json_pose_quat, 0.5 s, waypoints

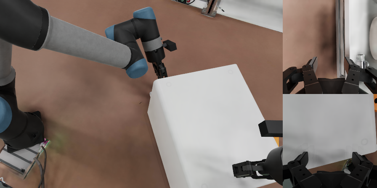R 141 -239 322, -3 -2 -100, 39 -92 1, 85. L 412 81 87, -41 -51 -76, -60 -47 64, 53. Camera -1 -1 832, 39 18 -90, 41 -91 0
{"right": {"position": [0.141, -0.239, 0.322], "rotation": [0.006, 0.980, 0.197, -0.015], "gripper": 0.085}, "left": {"position": [0.412, 0.081, 0.087], "rotation": [0.336, 0.854, -0.387, -0.087], "gripper": 0.053}}

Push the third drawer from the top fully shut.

{"left": {"position": [0.384, 0.060, 0.084], "rotation": [0.376, 0.843, -0.373, -0.092]}}
